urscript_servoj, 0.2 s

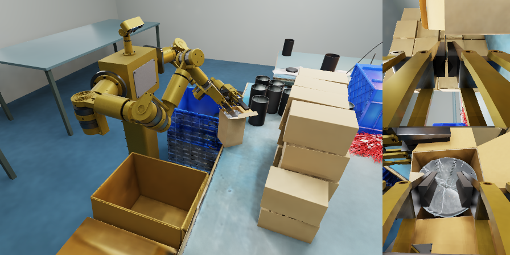R joints 2 68 40 -85 61 99 31, 559 -100 158, 53 37 -76, 56 -83 -1, 29. L joints 38 82 -35 -86 3 30 45, 609 -54 170, 63 -78 1, 1 0 -100, 3. Camera 695 -1071 736, -28 78 -56, 94 34 0
servoj([0.0343, 1.1826, 0.6973, -1.4832, 1.0615, 1.7282, 0.5482]) # right
rq_move(173) # right
servoj([0.6701, 1.4306, -0.6128, -1.4958, 0.0472, 0.5194, 0.7826]) # left
rq_move(247) # left

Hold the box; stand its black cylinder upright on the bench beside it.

servoj([0.0308, 1.1856, 0.6954, -1.4763, 1.0591, 1.7255, 0.5452]) # right
rq_move(172) # right
servoj([0.6704, 1.4283, -0.6049, -1.4952, 0.0424, 0.5251, 0.7849]) # left
rq_move(251) # left
